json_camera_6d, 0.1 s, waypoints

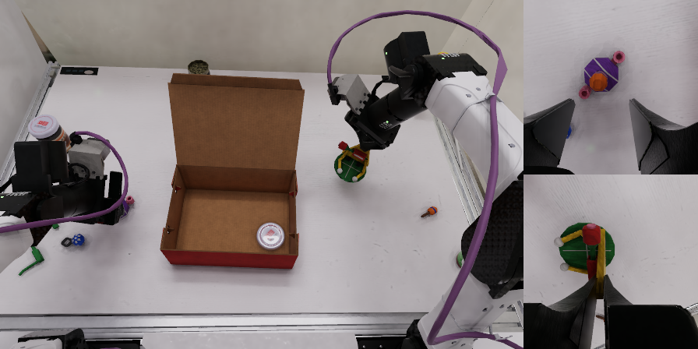R 220 -66 696, -34 23 91, 50 -78 39, 7. L -327 68 679, 6 -8 99, 99 13 -5, 62. Camera 702, 4 -51 -86
{"right": {"position": [0.220, -0.066, 0.696], "rotation": [-0.796, -0.587, -0.147, 0.500, -0.775, 0.386], "gripper": 0.007}, "left": {"position": [-0.327, 0.068, 0.679], "rotation": [0.122, -0.989, -0.089, 0.991, 0.127, -0.051], "gripper": 0.062}}

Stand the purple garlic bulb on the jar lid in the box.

{"right": {"position": [0.233, -0.049, 0.724], "rotation": [-0.820, -0.570, -0.044, 0.492, -0.743, 0.453], "gripper": 0.000}, "left": {"position": [-0.327, 0.059, 0.682], "rotation": [0.126, -0.983, -0.136, 0.991, 0.130, -0.019], "gripper": 0.062}}
